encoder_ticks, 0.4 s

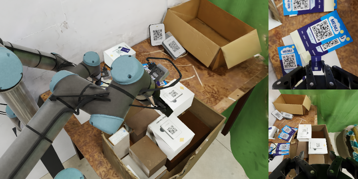R joints -71 -55 -111 -77 83 -164, 379 -269 431, 47 2 -88, 2 -100 -1, 87. L joints -79 -87 -140 -41 98 -148, 368 191 58, 2 14 -99, -35 -93 -14, 34. Camera -18 -615 1126, 41 50 -76, 77 -63 0
1236,1428,785,1167,2990,178,87,1147,1063,454,1586,3160,359,34

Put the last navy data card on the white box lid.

1236,1428,785,1167,2990,178,88,1089,981,644,1487,3357,134,0
